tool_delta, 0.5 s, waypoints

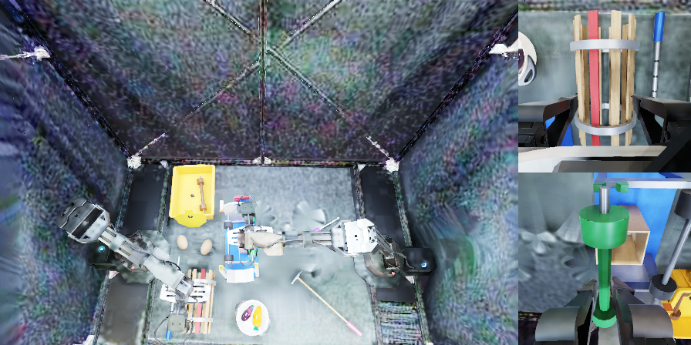R -37 1074 281, 0 94 33, -100 2 -6, 12. L -229 1086 72, 2 99 -16, -100 2 3, 61. Camera 1236, -1 89 45, 100 1 0

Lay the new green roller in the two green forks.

R507503502499497500488 L500500500500500500501
